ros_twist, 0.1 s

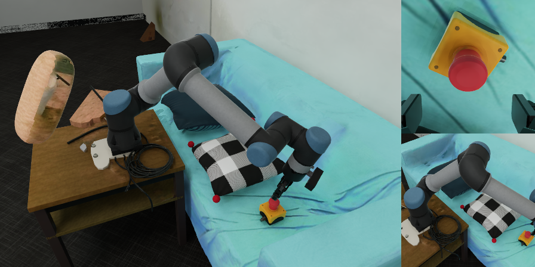R 466 -541 145, -15 24 -96, -85 -52 0, 70. Camera -90 -1119 932, 32 75 -58, 92 -39 0

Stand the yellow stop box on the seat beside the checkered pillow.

twist: {linear: {x: 0.001, y: -0.002, z: 0.039}, angular: {x: 0.00, y: 0.00, z: 0.00}}
gripper: {position: 0.070}
